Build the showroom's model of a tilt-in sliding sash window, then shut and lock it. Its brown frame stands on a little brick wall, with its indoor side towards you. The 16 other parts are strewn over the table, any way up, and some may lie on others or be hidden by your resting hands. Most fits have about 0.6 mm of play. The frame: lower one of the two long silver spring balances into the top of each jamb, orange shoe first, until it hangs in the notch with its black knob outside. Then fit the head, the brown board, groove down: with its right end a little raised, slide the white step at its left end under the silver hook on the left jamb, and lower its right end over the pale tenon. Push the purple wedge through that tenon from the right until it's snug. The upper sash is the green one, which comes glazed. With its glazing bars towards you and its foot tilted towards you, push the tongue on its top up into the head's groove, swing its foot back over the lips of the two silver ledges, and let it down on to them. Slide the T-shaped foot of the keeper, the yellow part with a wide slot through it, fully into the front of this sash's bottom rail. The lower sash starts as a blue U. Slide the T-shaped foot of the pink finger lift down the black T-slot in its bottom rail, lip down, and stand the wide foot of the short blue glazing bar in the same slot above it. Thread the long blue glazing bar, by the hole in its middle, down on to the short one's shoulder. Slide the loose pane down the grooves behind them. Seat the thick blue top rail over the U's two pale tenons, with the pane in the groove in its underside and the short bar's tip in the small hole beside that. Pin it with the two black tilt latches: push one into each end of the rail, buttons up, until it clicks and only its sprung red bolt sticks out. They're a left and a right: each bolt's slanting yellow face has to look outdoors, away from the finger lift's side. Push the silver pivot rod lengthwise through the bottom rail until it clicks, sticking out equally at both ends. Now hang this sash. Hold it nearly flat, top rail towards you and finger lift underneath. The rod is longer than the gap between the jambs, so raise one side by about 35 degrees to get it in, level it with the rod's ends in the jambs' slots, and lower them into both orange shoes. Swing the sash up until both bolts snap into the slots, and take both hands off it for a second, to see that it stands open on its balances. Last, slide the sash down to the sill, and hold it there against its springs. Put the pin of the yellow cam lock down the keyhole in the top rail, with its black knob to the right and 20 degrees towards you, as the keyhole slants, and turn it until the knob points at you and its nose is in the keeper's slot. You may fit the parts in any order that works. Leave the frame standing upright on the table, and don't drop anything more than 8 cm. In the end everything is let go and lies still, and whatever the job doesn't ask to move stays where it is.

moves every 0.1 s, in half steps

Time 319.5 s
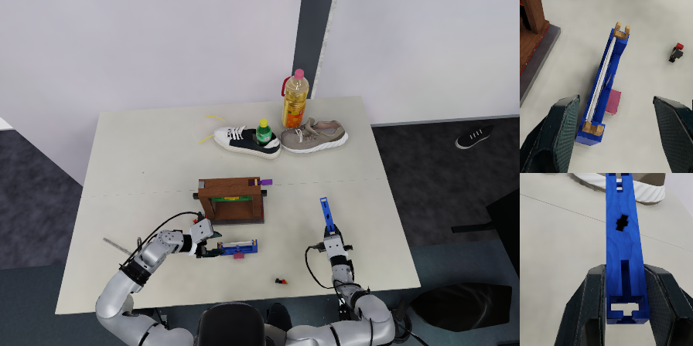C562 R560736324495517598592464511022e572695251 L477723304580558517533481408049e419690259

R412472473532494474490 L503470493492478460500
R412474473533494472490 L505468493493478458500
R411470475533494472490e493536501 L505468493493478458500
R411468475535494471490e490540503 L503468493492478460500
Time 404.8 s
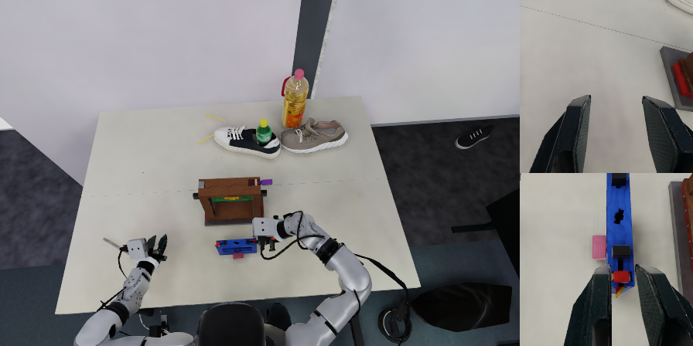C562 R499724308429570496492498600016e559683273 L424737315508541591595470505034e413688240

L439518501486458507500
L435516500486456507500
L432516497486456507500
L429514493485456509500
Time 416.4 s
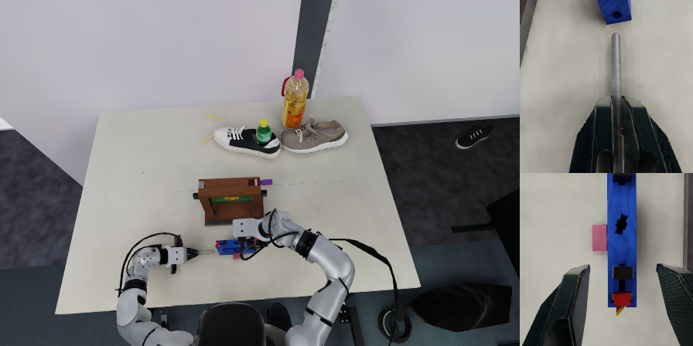C562 R493727308450586496492500600043e548679280 L453756305578558523507529405006e424712254

L507502499
L507502499
L504502500
hold
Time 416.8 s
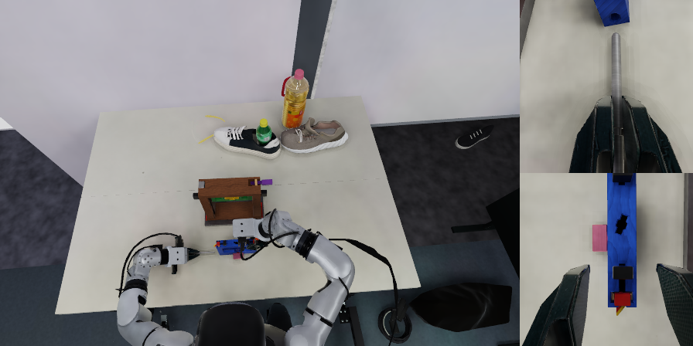C562 R493727308450586496492500600043e548679280 L453756305578558523506529404006e424712254

hold
hold
hold
R491518501500500500490
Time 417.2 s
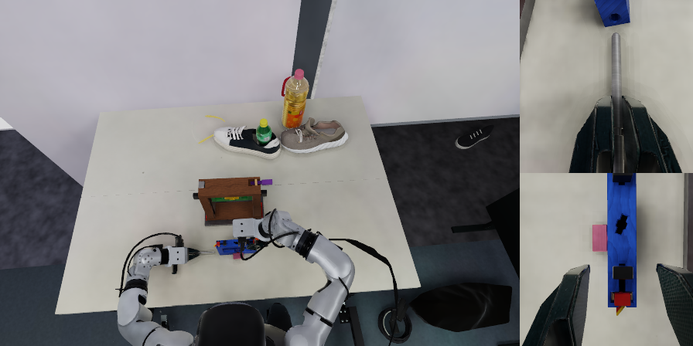C562 R493727308450586495492501600041e548679280 L453756305578558523506529404006e424712254

R483532500500500500490
R482534501502502501495
R485528505
R488522504
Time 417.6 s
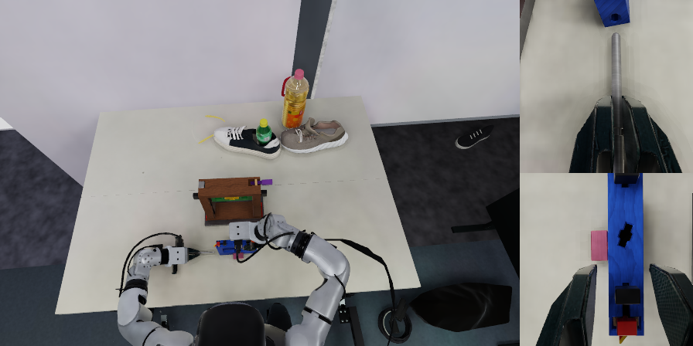C562 R491733308450586496492501600034e546682282 L453756305578558522506529404006e424712254

R488520502
R492516503
R492514503
R494512504
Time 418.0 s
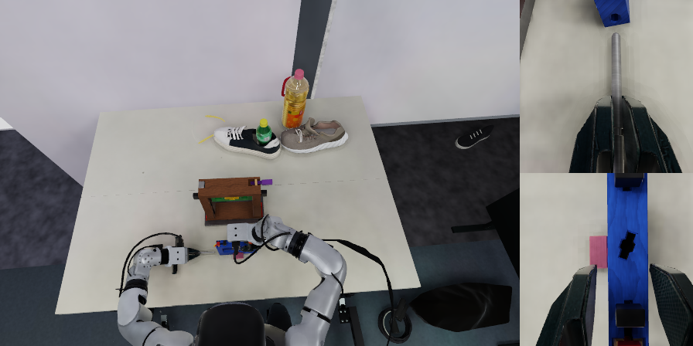C562 R489736307449586496492501600034e545684282 L453756305578558522506529404006e424712254

R493512501
R495510502
R497506503
R499502504
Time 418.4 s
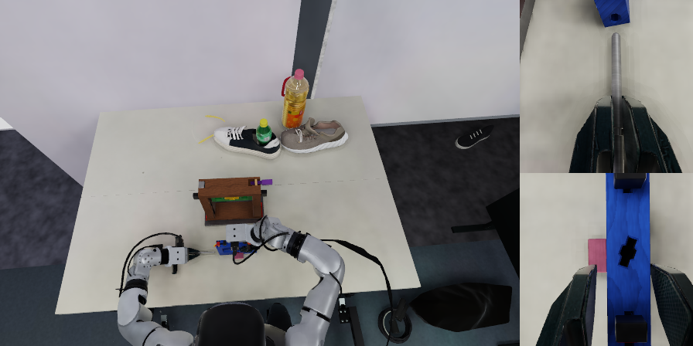C562 R488738308449586496493501600034e544685283 L453756305578558522506529404006e424712254

R499502502501500498466
R500502500501500498466
R500500500501500498479
R500500500500500500479
R502500501500500500479
R500502500
R500504500
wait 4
L504500500
L506500500
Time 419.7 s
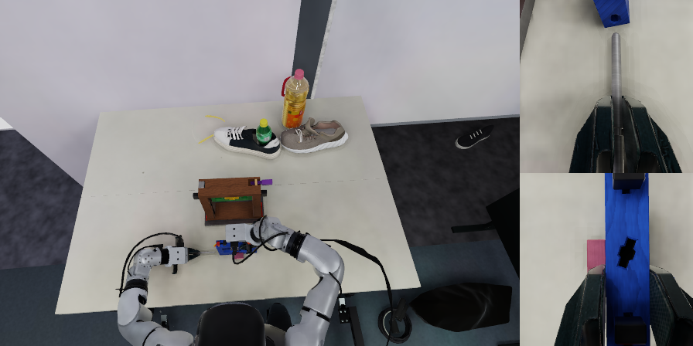C562 R488738308449586496492500600022e544685283 L454756305579558522506529404006e424712254

L508500501
L506502500
L507502499
L507502499
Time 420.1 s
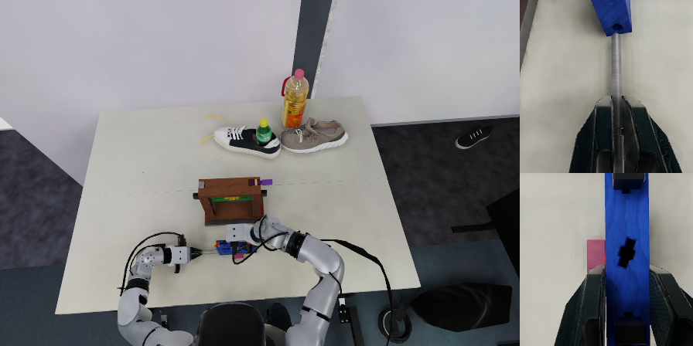C562 R488738308449586496492500600022e544685283 L456755306579557522506529405006e424712254

L507502499
L507504499
L503504499
L499504497
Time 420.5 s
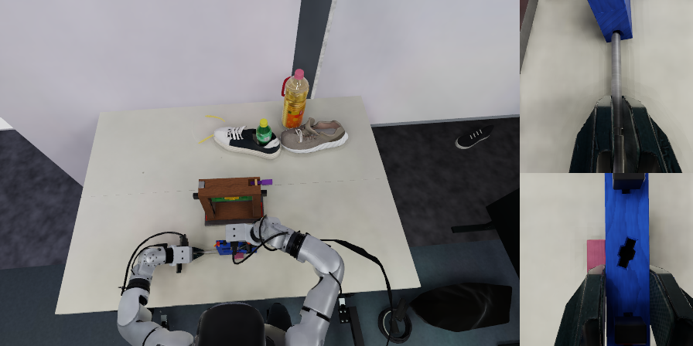C562 R488738308449586496492500600022e544685283 L457756306579557522506529405006e424712254

L496504499
hold
L496502499
L499502497
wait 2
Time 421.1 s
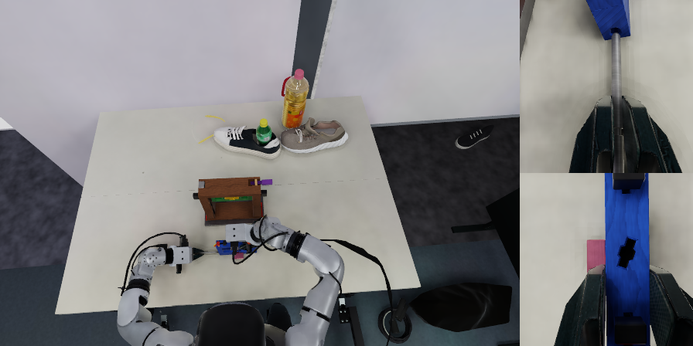C562 R488738308449586496492500600022e544685283 L457756305578558522506529404006e424712254

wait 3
L502500501
hold
L504500500
L504500500
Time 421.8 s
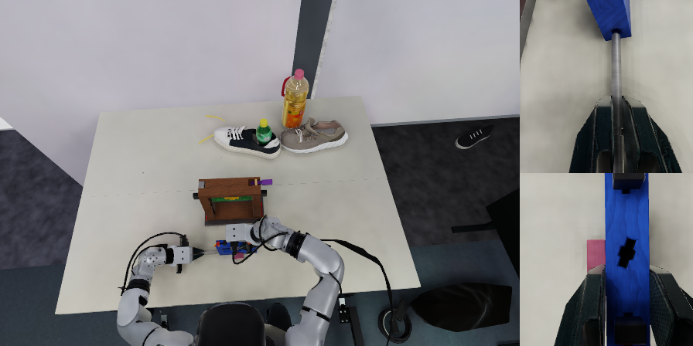C562 R488738308449586496492500600022e544685283 L457756305578558523506529404006e424712254

L504500500
hold
L504500500
L504502500
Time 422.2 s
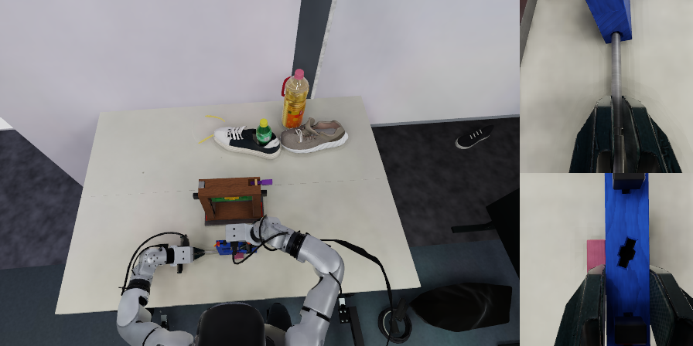C562 R488738308449586496492500600022e544685283 L458756306578558523506529404006e424712254

L504502500499500497494
L505502498
L509500499
L511500500
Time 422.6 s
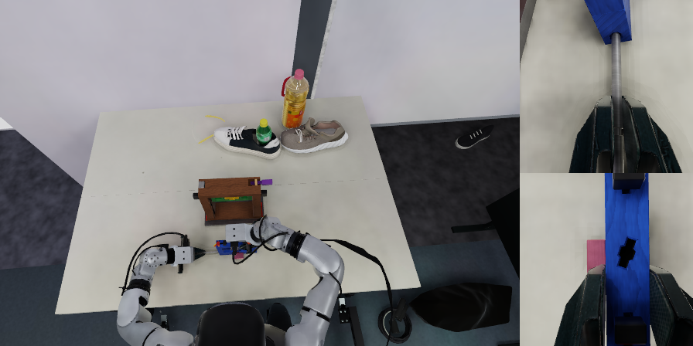C562 R488738308449586496492500600022e544685283 L458756305578558523507529404006e424712254

L511500500
L513500501
L513500501
L509500499
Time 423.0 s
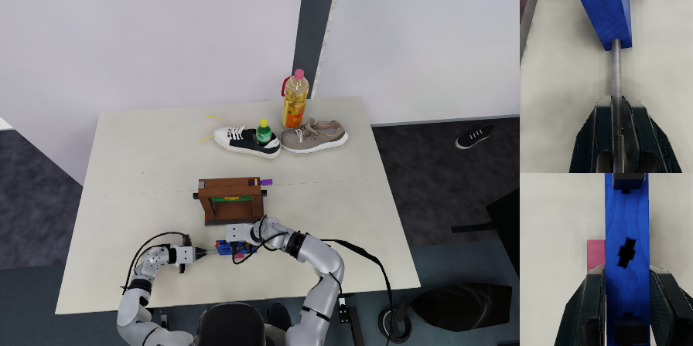C562 R488738308449586496492500600022e544685283 L459756306579557523507528404006e424712254

L506500500
hold
hold
hold
L513500501
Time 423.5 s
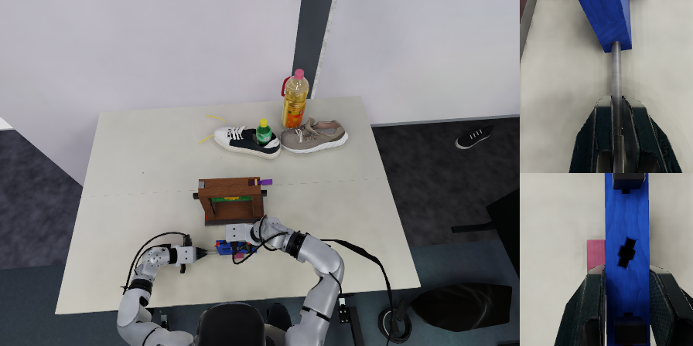C562 R488738308449586496492500600022e544685283 L460756306579557523507528404006e424712254

L525500502
L530500501
L528500500
L523500501
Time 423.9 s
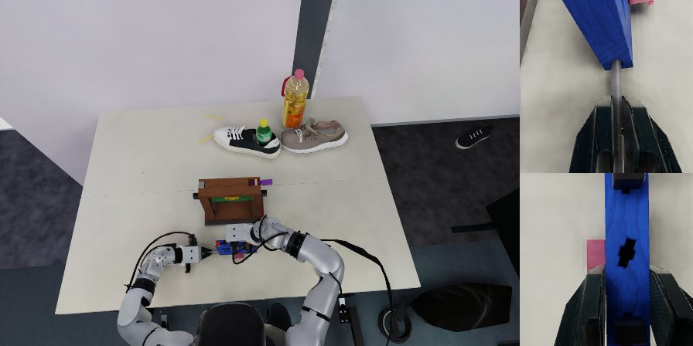C562 R488738308449586496492500600022e544685283 L464756306579557523507529404006e424712254

L515500500
L513500501
L515500500
L519500501
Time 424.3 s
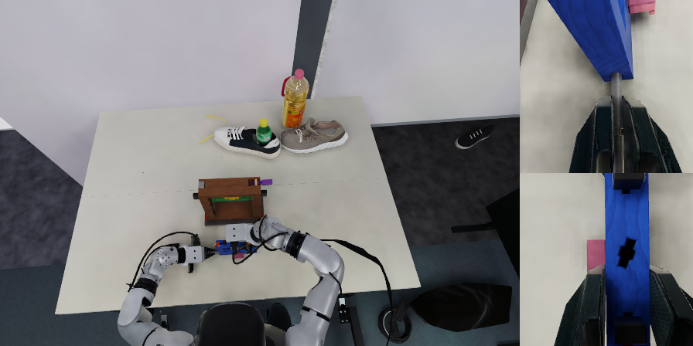C562 R488738308449586496492500600022e544685283 L466756306579557523507528404006e424713254

L519500501
L513500501
L506500500
hold
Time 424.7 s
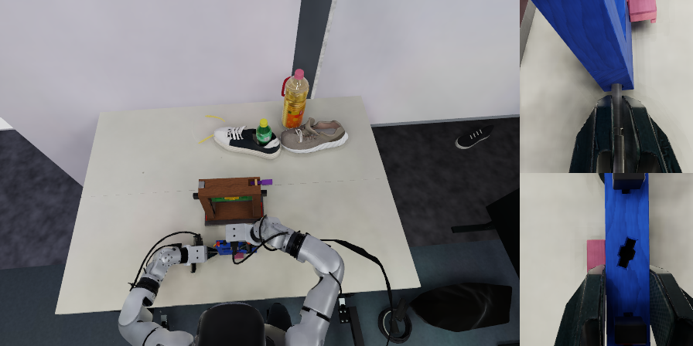C562 R488738308449586496492500600022e544685283 L468756306579557523507528404006e425713254

hold
hold
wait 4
L500500500500500500514
L500500500500500500510
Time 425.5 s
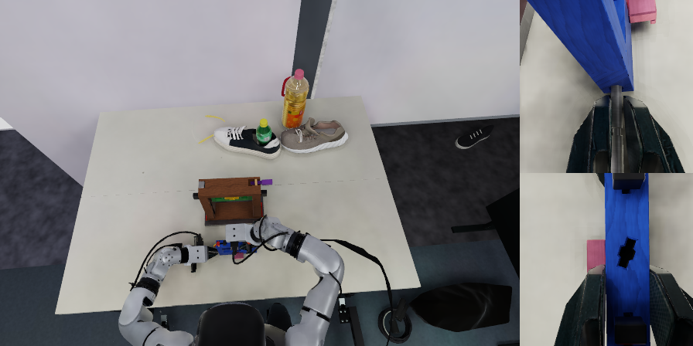C562 R488738308449586496492500600022e544685283 L468756306579557523507528404008e425713254

L500498500500500500507
hold
hold
hold
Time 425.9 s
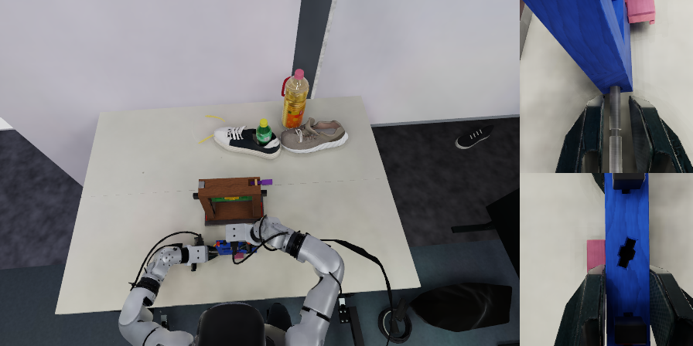C562 R488738308449586496492500600022e544685283 L469756306579557522507528404016e424713254

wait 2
L470500499500498504500
L441500496501498509500
L426500496500496511500
L434500497499496508500
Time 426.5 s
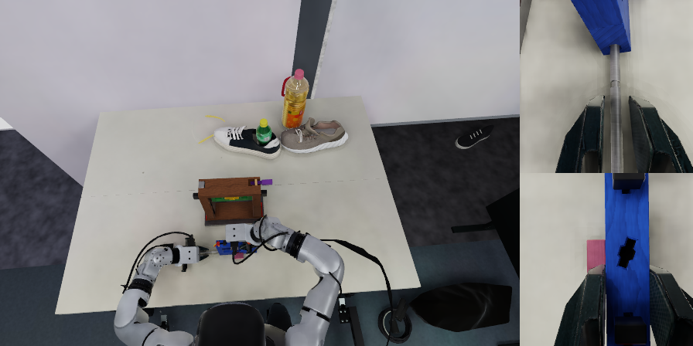C562 R488738308449586496492500600022e544685283 L459756305575562523505529404016e423711253

L445500497498496506500
L460500497
L466500499499496502500
L468500500499496502500
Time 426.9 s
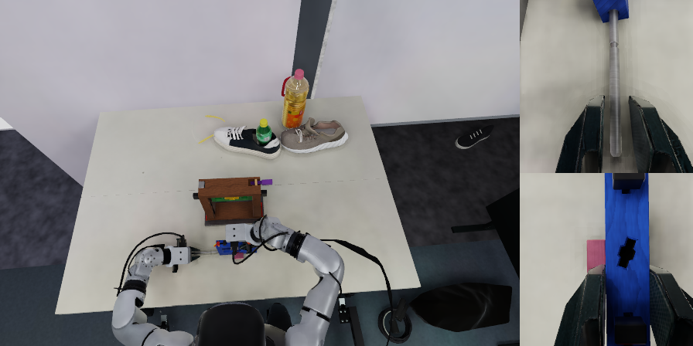C562 R488738308449586496492500600022e544685283 L453756305574564523505529404016e422710253

L470500499499496504500
L472500500
L477500499499496504500
L478500500
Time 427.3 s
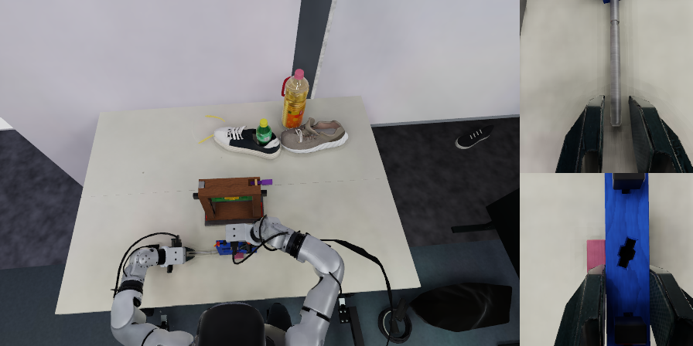C562 R488738308449586496492500600022e544685283 L449756305572566523506528404016e422709253

L481500499
L478500500501496503500
L487500501
L493500501
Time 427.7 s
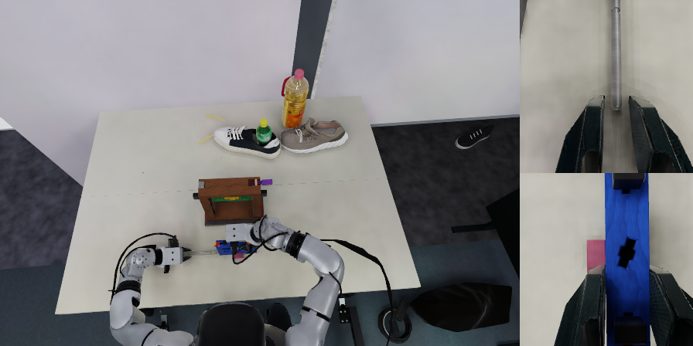C562 R488738308449586496492500600022e544685283 L446756305571566524506529404016e421709253

L496502500
L496502500
L496502499498498499484
L496502499500498500484
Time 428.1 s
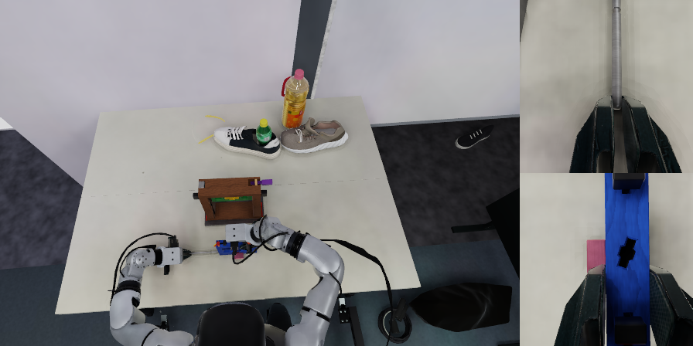C562 R488738308449586496492500600022e544685283 L446756305571566525506529404006e421709253

L496502499500500500495
L496502499500500500495
L496502499498500499495
L498500499
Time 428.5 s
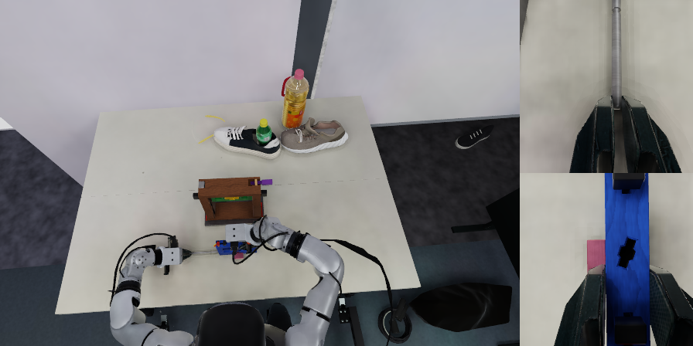C562 R487738308449586496492500600022e544685283 L446756305571566525506529405006e421709253

hold
hold
hold
L516500502
L535500503
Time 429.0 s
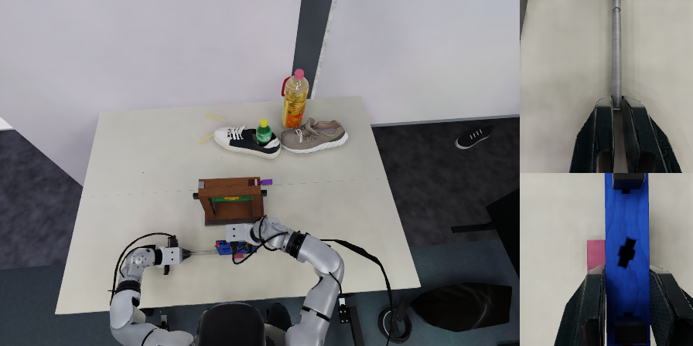C562 R487738308449586496492500600022e544685283 L446756305571566524507528404006e421709253

L551500503
L559500502
L575500502504504495495
L582500501503506493494
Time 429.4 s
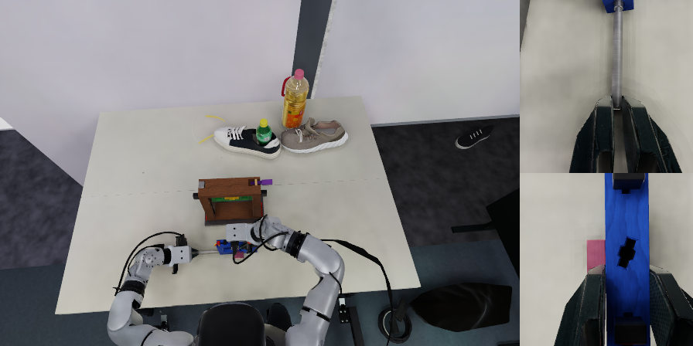C562 R488738308449586496493500600022e544685283 L454756306569567526508528404006e420708252

R499502497 L569502500501504496494
R500502496 L556502501
R500502496 L550502499
R500502496 L544502498
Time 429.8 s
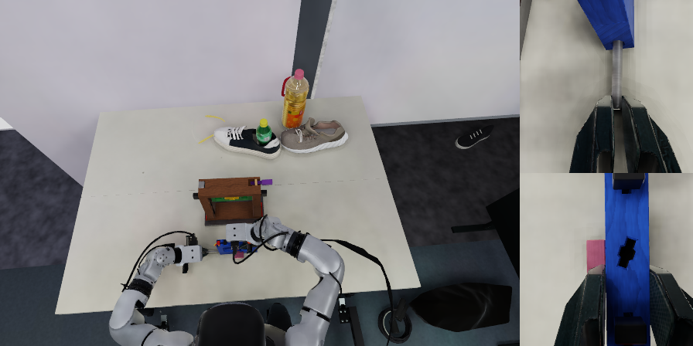C562 R488738308449586497493500600022e544685283 L460756306570567526509528404006e421709252

L539502499
L536502497
L531502497
L527502498
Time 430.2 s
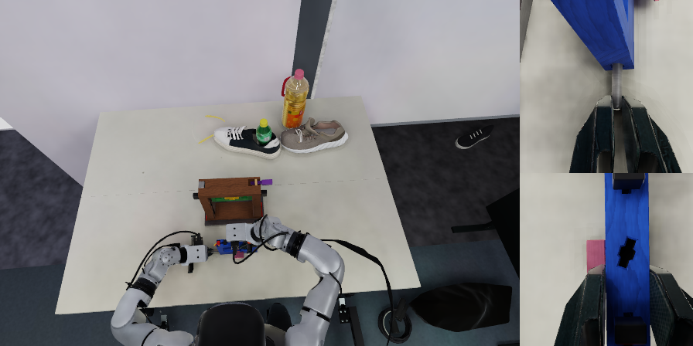C562 R488738308449586497493500600022e544685283 L465756306570566526509528404006e422709253

L527502498
L527502498
L527502498
L520502497
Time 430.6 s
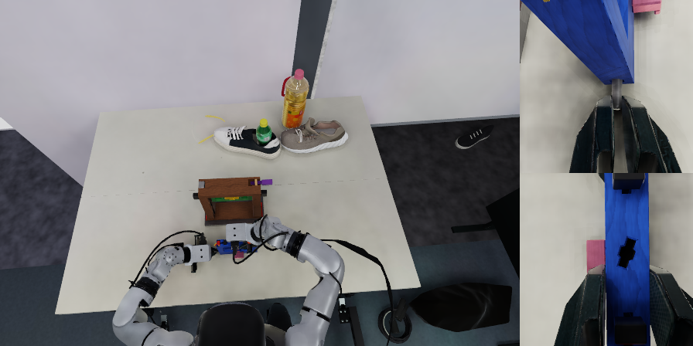C562 R488738308449586497493500600022e544685283 L468756307570566526509528404006e422710253

L514502497
L512502496
L512502496
L512502496
L510502496
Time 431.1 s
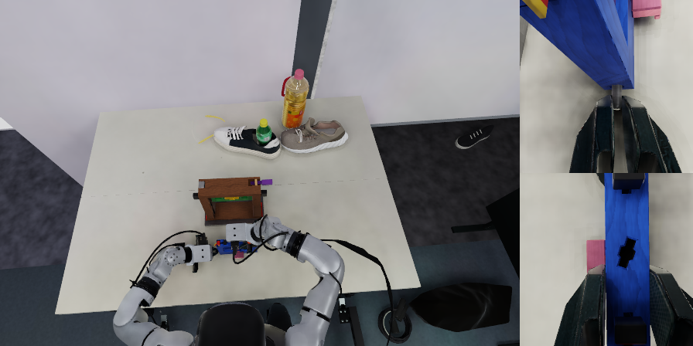C562 R488738308449586497493500600022e544685283 L468756307570566526508528404006e423710254

L508502497
L506502496
L503500497
hold
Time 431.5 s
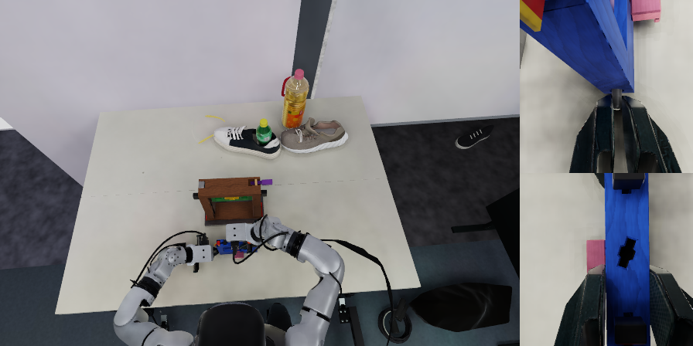C562 R488738308449586497493500600022e544685283 L469756307570566526508529405006e423710254

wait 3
L500500500
L500498500
L500498500500500500518
L500498500500500500518
L499498502502498501513
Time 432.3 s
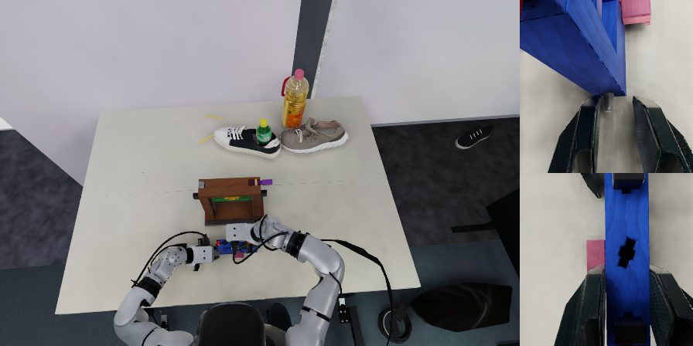C562 R488738308449586497493500600022e544685283 L470756305571566524506528404022e423710254

L494498509
L494498509
L495498507
L496498505
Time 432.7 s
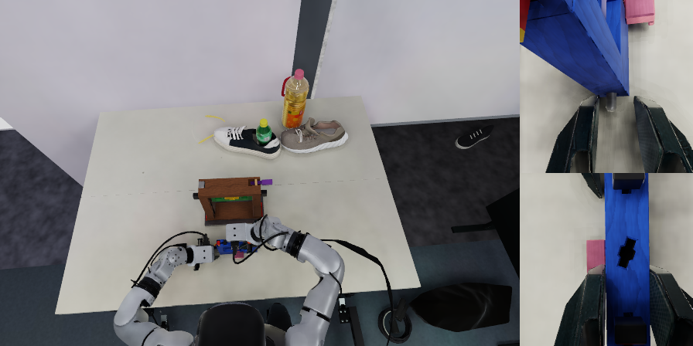C562 R488738308449586497493500600022e544685283 L470756306571566525507528404023e422710253

L477480497
L460464488
L473468487
L500478494500504494500
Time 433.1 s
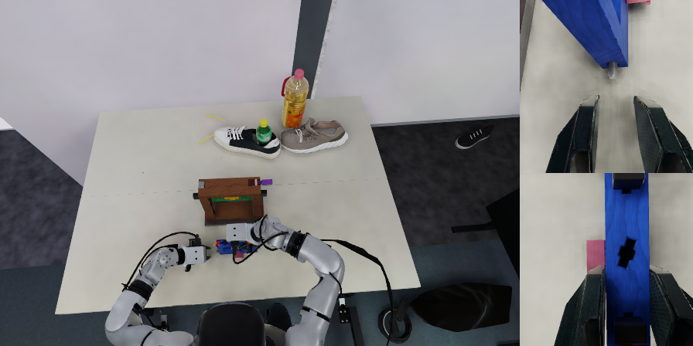C562 R488738308449586497493500600022e544685283 L463752305569568526508529405023e420707251

L509490499500502494500
L506494500
L506494502
L504494501
